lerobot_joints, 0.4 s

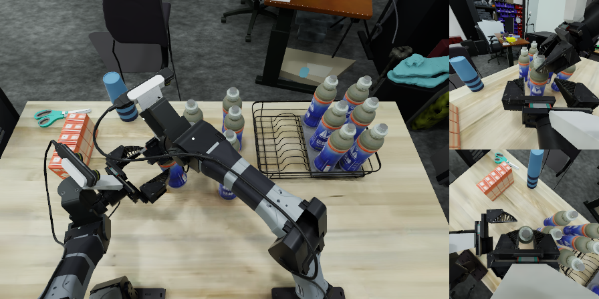R joints 49 117 121 -53 4 3, 372 158 240, 47 45 -76, 70 -72 1, 38. L joints 16 65 23 32 57 9, 336 178 210, 75 -66 -11, -66 -75 1, 93. Camera -2 -5 848, 50 -2 -86, -1 -100 1
{"right_j1.pos": 48.6, "right_j2.pos": 116.8, "right_j3.pos": 120.8, "right_j4.pos": -53.4, "right_j5.pos": 3.5, "right_j6.pos": 2.8, "right_grip.pos": 41, "left_j1.pos": 15.7, "left_j2.pos": 65.4, "left_j3.pos": 22.7, "left_j4.pos": 31.6, "left_j5.pos": 56.7, "left_j6.pos": 8.8, "left_grip.pos": 100}

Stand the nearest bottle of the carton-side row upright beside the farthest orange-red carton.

{"right_j1.pos": 48.4, "right_j2.pos": 115.5, "right_j3.pos": 123.7, "right_j4.pos": -53.0, "right_j5.pos": 2.5, "right_j6.pos": 2.0, "right_grip.pos": 0, "left_j1.pos": 15.7, "left_j2.pos": 65.4, "left_j3.pos": 22.7, "left_j4.pos": 31.6, "left_j5.pos": 56.7, "left_j6.pos": 8.8, "left_grip.pos": 100}
